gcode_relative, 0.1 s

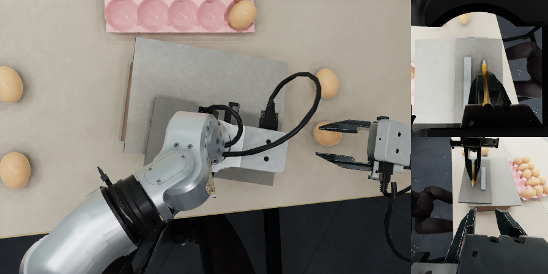R 303 -154 138, 11 75 -65, 99 -16 -2, 33. L 288 -27 99, -11 -56 -82, -99 15 3, 7. Camera 305 200 699, 1 -30 -95, 0 -95 30

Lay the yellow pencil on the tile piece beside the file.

T1 G91 G1 X0.0 Y0.0 Z0.0 A0.0 B0.0 C0.0 S34.4
T2 G91 G1 X0.4 Y0.3 Z-0.6 A0.0 B0.0 C0.0 S0.0
